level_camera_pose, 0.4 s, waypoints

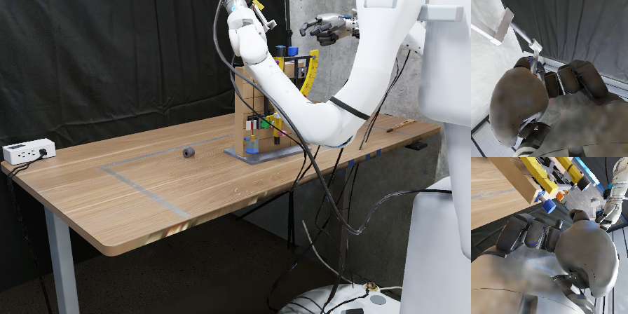R 232 116 1569, -64 50 -59, 63 -11 -77, 25, tips -80 -146 223, -76 -177 223, -38 -138 130, -17 -140 127, 0 -149 119. L 14 -26 1460, 7 22 97, -62 -75 21, 5, tips -49 162 214, -51 177 216, -22 149 125, -2 151 121, 15 158 110. Camera 496, 0 32 95, 100 0 0
R558529642436550441563489423025t500500500i500500500m500500500r500500500l500500500 L504494615507522597438425521005t500500500i500500500m500500500r500500500l500500500

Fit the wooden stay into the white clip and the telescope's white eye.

R588551661455578457562492422027i500501500 L505506621537543582428457555000t500499500
